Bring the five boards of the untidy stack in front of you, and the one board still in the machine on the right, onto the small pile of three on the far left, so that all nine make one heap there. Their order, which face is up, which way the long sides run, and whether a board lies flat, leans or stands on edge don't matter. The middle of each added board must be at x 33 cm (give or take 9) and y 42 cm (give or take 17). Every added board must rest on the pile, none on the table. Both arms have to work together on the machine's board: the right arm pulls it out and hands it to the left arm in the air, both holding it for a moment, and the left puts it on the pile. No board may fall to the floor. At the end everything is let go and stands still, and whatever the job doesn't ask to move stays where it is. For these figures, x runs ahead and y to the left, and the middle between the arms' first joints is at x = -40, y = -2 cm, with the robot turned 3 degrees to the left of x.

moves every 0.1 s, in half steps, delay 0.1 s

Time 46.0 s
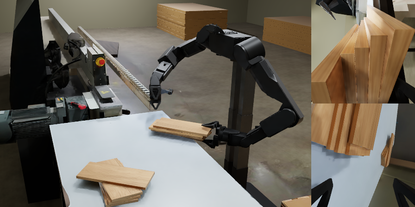C519 R497676738503549413500413451084e523620845 L557698689408501539500600499086e647652632

R493504514 L472492507
R494504511 L478492503
R498502506 L480492501499498502495
L482494504500500500495
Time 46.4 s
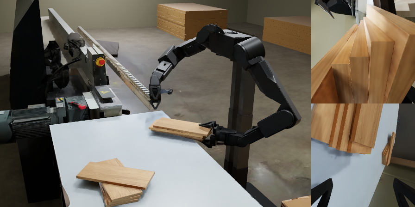C519 R497677740502550413500413450084e524620846 L554698690408501539501600499085e646654633

L479490505
L480490501
L482488502
L484488503
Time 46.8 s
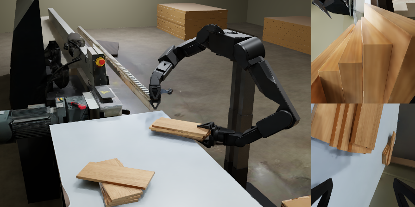C519 R497677740501550413500413450084e524620846 L552699690408502539502600498081e644655633

L487490502501498503495
L489488500501498504495
L491488501
L492490499
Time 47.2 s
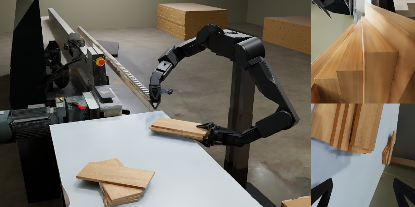C519 R497677740501550414500414450084e524620846 L551699691408502539502600498076e644655634

L492492497
L492490499
L492492497501500503460
L494492500501500503460
L498496499500500500460
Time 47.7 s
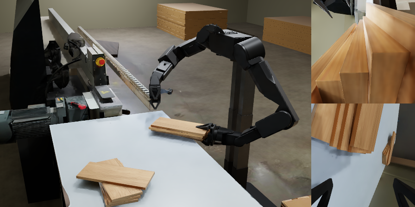C519 R497677740501550413500413450084e524620846 L550698691408501539501600499062e644655634

L500500500500500500460
L500500500500500500460
L501500498500500500460
hold
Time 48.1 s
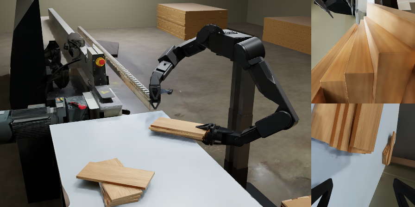C519 R497677740501550414500414450084e524620846 L550698691408501539500600499057e644656634

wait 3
L499492497
L498484495
L495460490
L493434483
L494412475
L491394473504500508490
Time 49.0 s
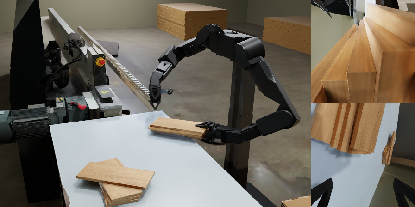C519 R497677740501550414500414450084e524620846 L550695690408506539505600497057e644652631

L485382477506500513490
L480374484507500517490
L479380494510500520490
L478382503510502525490
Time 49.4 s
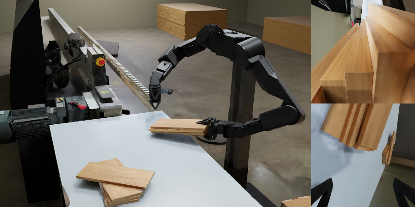C519 R497677740501550414500414450084e524620846 L550689685408513538512599494057e646645624

L479396512510502525490
L481402512510502525490
L481410510511502523490
L482414508511500523490
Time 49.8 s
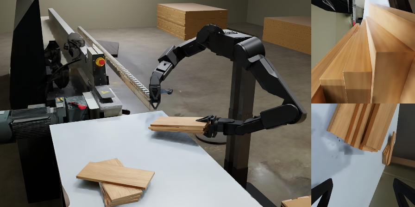C519 R497677740501550414500414450084e524620846 L550685684409513538511599494057e646643622

L482412508511500523490
L480412508511500523490
L481422510510502520490
L487446508507502515490
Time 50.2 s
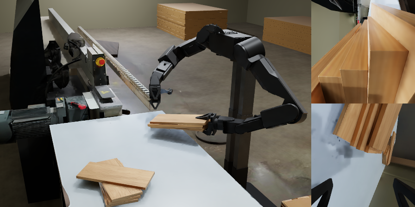C519 R497677740501550414500414450084e524620846 L549680684408507538506600496058e646643622

L492476504502500507490
L496498499
L498504499
hold
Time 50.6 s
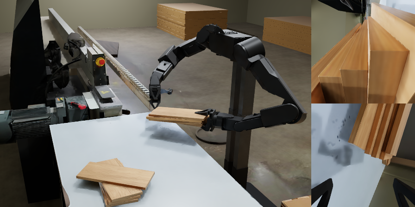C519 R497677740501550414500414450084e524620846 L548675685408502539502600498058e646643622

hold
hold
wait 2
L493500491
L485498482500496500490
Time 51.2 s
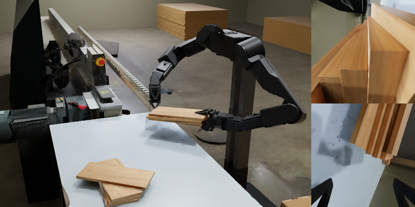C519 R497677740501550414500414450084e524620846 L548675685408502539501600498058e646643622

L468496459500488500490
L454498439498480499490
L463500450496484501490
L463500450497486501490
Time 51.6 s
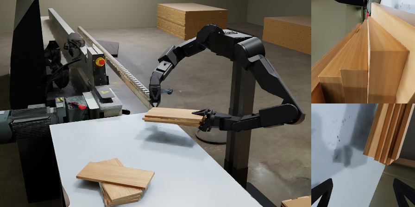C519 R497677740501550414500414450084e524620846 L542673678405501531501600499058e644643621

L461502450501486498490
L450502437499482497490
L463502449498484499490
L461498448497484501490
